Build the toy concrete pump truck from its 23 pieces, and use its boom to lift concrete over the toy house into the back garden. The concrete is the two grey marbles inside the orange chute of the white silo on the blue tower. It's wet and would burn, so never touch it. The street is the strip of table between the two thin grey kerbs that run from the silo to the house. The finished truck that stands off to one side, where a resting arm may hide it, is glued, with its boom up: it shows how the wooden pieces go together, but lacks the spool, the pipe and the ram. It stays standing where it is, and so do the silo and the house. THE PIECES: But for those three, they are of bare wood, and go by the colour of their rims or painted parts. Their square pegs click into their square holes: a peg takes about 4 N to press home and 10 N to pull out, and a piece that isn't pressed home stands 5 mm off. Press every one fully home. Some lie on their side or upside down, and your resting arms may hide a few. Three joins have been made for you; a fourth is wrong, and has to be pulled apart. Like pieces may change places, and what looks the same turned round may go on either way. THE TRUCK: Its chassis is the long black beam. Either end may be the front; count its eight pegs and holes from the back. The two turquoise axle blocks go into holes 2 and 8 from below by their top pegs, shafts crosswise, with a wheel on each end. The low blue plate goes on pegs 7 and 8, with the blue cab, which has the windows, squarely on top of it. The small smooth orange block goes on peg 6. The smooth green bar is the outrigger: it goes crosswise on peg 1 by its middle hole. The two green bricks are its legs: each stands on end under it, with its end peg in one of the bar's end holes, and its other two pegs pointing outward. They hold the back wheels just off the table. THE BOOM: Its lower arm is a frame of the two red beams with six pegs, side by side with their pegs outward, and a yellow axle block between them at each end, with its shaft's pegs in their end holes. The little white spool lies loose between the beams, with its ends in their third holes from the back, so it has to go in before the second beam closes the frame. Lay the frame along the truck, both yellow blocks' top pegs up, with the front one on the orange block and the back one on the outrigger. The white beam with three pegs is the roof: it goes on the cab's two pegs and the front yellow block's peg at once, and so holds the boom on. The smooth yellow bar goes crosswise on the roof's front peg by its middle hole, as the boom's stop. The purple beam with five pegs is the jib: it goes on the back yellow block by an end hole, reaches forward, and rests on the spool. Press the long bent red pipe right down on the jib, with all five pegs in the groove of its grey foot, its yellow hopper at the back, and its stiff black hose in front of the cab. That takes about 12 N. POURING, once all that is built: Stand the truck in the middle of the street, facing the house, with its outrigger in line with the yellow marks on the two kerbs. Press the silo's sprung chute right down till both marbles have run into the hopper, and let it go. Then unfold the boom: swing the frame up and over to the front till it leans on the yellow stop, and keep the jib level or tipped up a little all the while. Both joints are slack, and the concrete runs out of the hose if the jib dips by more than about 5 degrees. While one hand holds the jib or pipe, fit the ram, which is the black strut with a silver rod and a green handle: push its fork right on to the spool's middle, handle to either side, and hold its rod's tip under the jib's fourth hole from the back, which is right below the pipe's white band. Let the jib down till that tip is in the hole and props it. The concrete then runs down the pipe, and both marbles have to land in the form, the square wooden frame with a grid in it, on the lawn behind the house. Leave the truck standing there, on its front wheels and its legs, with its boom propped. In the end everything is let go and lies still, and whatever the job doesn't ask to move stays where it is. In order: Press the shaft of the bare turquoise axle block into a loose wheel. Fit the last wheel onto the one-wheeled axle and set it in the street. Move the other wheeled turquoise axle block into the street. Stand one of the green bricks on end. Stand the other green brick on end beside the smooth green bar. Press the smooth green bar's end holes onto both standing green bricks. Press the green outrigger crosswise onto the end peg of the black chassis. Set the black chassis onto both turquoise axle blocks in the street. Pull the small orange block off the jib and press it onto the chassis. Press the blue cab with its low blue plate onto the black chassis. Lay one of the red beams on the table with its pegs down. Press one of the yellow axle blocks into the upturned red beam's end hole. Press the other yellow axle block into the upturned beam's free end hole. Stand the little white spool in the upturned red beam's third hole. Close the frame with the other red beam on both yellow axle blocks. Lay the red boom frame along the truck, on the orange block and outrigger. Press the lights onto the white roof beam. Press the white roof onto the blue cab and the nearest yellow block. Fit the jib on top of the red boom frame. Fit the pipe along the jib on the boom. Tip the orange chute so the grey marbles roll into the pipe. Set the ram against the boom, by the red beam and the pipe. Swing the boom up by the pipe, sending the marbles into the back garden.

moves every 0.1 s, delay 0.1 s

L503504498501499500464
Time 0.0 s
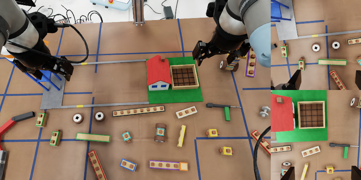C566 R557627326504600502600496501088 L430624315497600497600502492088

L507509495502498500464
L507510495503498500464
L510512493503498501490
L511513492504497501476
L512515491504497501491
